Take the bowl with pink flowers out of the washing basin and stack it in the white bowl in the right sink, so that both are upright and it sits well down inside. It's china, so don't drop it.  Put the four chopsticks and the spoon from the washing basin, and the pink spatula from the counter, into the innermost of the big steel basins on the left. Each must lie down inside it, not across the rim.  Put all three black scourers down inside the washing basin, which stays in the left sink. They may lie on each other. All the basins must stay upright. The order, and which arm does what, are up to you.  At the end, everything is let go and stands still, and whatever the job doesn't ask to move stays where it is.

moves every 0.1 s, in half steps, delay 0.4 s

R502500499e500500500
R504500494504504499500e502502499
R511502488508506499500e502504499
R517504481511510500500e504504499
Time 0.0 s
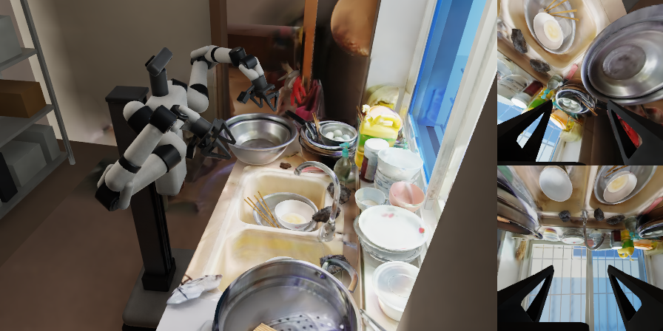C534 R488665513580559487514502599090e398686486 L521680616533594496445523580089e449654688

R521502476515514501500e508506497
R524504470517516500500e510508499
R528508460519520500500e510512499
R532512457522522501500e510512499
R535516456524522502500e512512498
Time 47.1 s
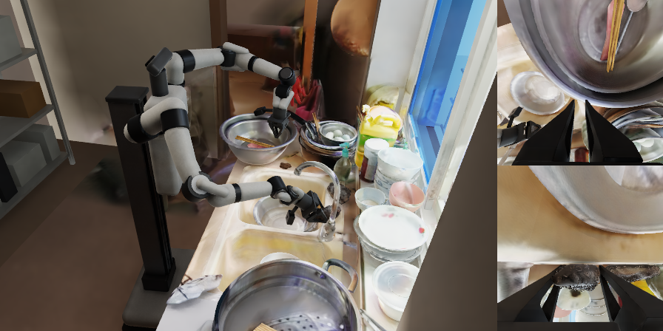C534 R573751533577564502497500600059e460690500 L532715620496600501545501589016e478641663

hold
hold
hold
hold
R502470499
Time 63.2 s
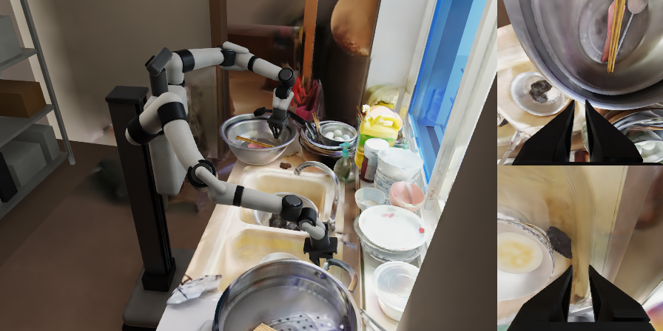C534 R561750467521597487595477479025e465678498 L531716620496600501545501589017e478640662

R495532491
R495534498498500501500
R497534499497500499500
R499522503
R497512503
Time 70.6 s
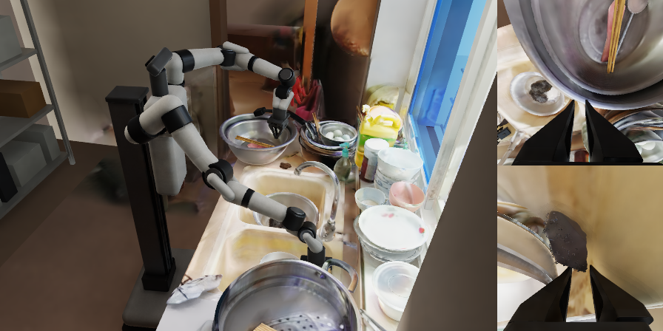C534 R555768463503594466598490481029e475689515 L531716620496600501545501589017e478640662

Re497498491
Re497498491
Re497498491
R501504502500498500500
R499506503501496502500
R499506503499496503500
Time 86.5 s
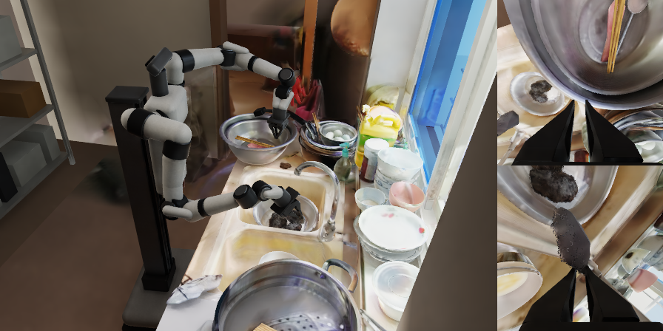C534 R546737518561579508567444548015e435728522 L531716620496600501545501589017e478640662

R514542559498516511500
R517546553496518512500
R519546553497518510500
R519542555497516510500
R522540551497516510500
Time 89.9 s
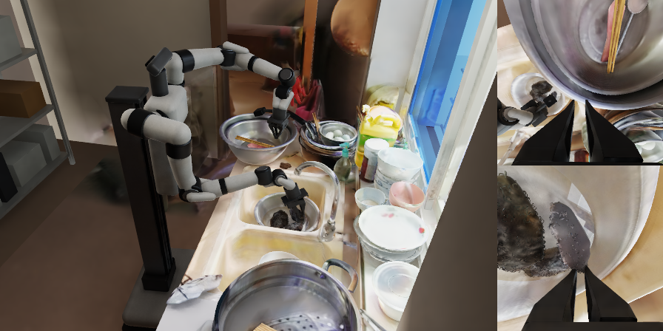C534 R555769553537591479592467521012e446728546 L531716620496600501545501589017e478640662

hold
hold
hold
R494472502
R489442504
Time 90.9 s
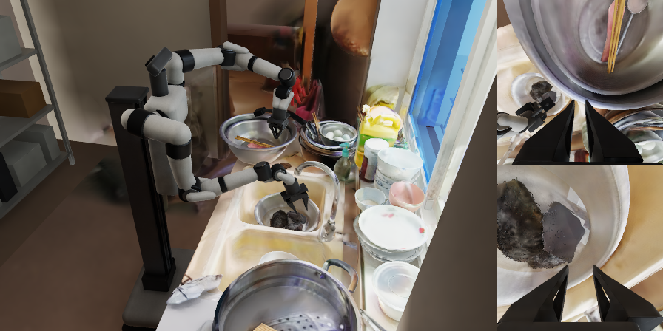C534 R554761553537591480592467520040e445728546 L531716620496600501545501589017e478640662

R497492499
hold
hold
hold
hold
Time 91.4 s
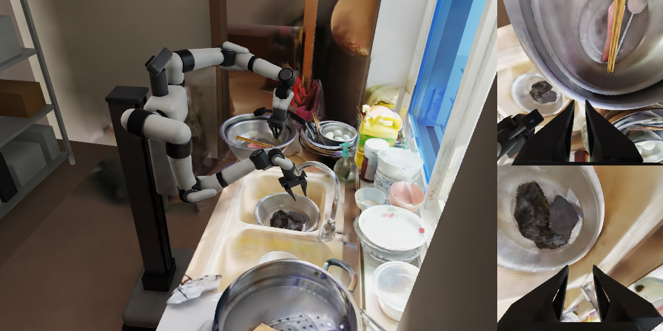C534 R552745552537590480592466520040e446728545 L531716620496600501545501589017e478640662

hold
hold
hold
hold
hold
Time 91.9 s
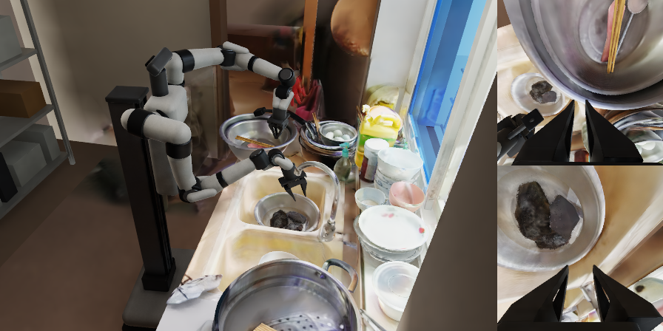C534 R551745552537591480592467520040e446728545 L531716620496600501545501589017e478640662

hold
hold
hold
hold
hold
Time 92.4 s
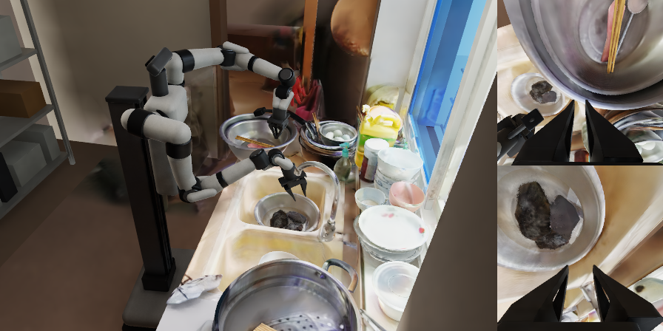C534 R551745552537591480592467521040e446728545 L531716620496600501545501589017e478640662

hold
hold
hold
hold
hold
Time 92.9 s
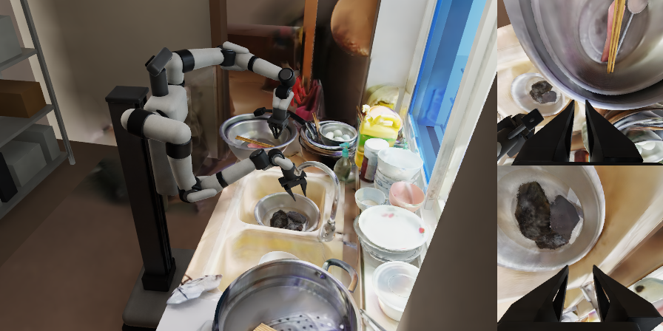C534 R551745552537591480592467521040e446728545 L531716620496600501545501589017e478640662

done
